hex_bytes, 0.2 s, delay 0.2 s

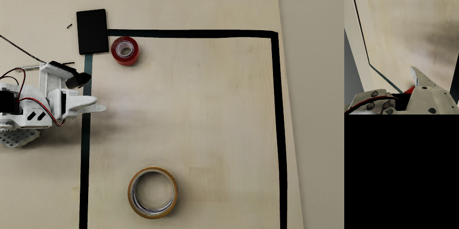R -124 487 84, 76 65 7, -65 75 4, 115. Camera 559, 0 99 14, 100 0 0

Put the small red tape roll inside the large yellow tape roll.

7117D98177087276E03CC
